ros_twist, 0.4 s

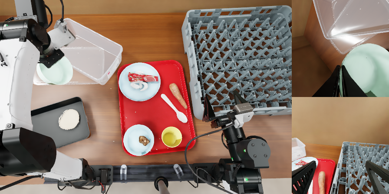R 240 -219 222, 98 18 1, 18 -98 2, 94. L 399 353 239, 33 36 -87, -61 -63 -49, 6. Camera 65 29 789, 30 -1 -95, -2 -100 0

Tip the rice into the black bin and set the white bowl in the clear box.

right_twist: {linear: {x: 0.000, y: 0.000, z: 0.000}, angular: {x: 0.00, y: 0.00, z: 0.00}}
right_gripper: {position: 0.094}
left_twist: {linear: {x: 0.093, y: -0.073, z: 0.015}, angular: {x: -0.67, y: 0.00, z: -0.03}}
left_gripper: {position: 0.000}
